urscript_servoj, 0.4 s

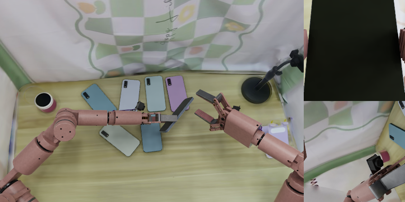R joints -91 100 120 -139 62 86 64, 426 -136 248, 62 73 -29, -36 -7 -93, 79. L joints -110 -99 120 -95 -58 51 -30, 402 -65 150, 6 -96 -27, -22 -28 93, 70. Camera 144 -2 1015, 35 0 -94, 0 -100 0
servoj([-1.5818, 1.7419, 2.0966, -2.4277, 1.0803, 1.5076, 1.1147]) # right
rq_move(8) # right
servoj([-1.9272, -1.7207, 2.1025, -1.6591, -1.0147, 0.8881, -0.5216]) # left
rq_move(37) # left

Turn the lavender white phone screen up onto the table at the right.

servoj([-1.4162, 1.7000, 2.1299, -2.3908, 1.0804, 1.6080, 1.1731]) # right
rq_move(0) # right
servoj([-2.0910, -1.7279, 2.2778, -1.5447, -0.8974, 0.9410, -0.3165]) # left
rq_move(84) # left
